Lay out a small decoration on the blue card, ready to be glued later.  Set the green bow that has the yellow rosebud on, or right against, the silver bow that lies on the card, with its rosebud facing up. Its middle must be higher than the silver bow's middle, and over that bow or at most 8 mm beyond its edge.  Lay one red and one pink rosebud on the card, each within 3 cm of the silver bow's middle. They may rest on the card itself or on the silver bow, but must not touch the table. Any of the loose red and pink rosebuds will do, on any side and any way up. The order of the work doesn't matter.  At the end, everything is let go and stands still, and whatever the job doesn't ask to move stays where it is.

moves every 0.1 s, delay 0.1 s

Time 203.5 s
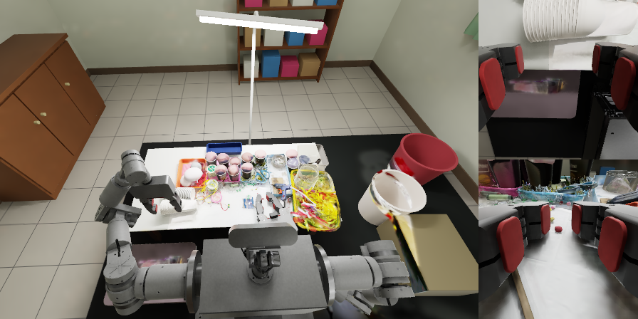C552 R533789406476524594597500525036e622763271 L403761374502600503600498503106e366699340

R499500499500500500508
hold
hold
R500500500500500500507
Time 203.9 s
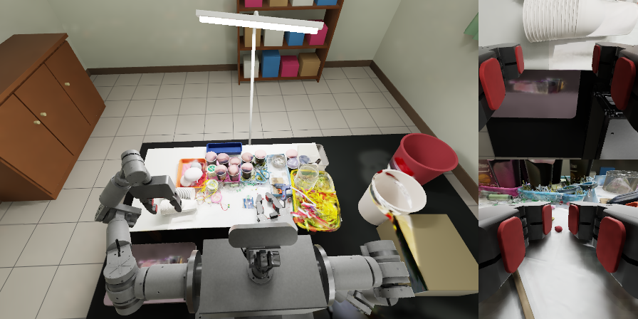C552 R533789406476524594597500525046e622763271 L403761374502600503600498503106e366699340

hold
hold
R500500500500500500505
R500500500500500500505
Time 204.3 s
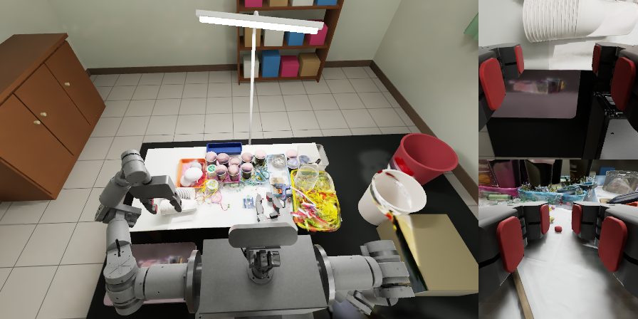C552 R533789406476524594597500525046e622763271 L403761374502600503600498503106e366699340

hold
hold
R500500500500500500508
hold
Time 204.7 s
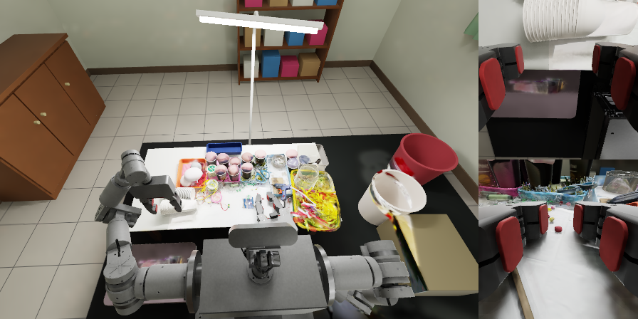C552 R533789406476524594597500525045e622763271 L403761374502600503600498503106e366699340

hold
R500500500500500500507
R500500500500500500506
hold
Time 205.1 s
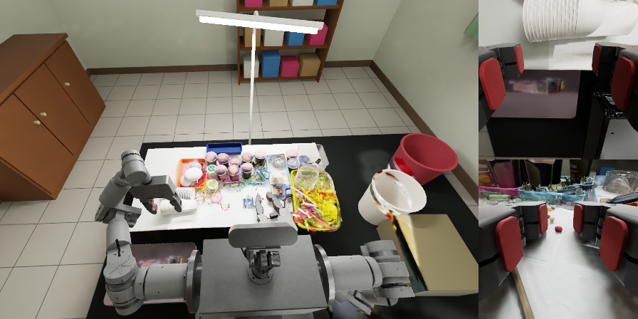C552 R533789406475524594597500525043e622763271 L403761374502600503600498503106e366699340

hold
R500500500500500500510
hold
hold
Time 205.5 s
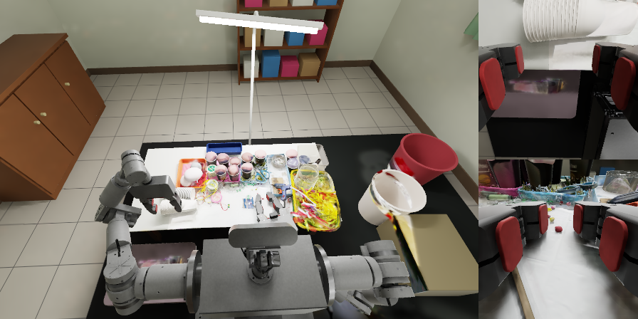C552 R533789406476524594597500525039e622763271 L403761374502600503600498503106e366699340

hold
R500500500500500500510
hold
hold
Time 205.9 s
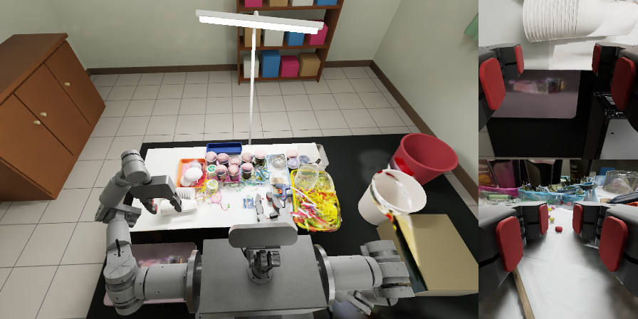C552 R533789406475524594597500525035e622763271 L403761374502600503600498503106e366699340

R500500500500500500464
R500500501500500500464
R500500501
R500501500
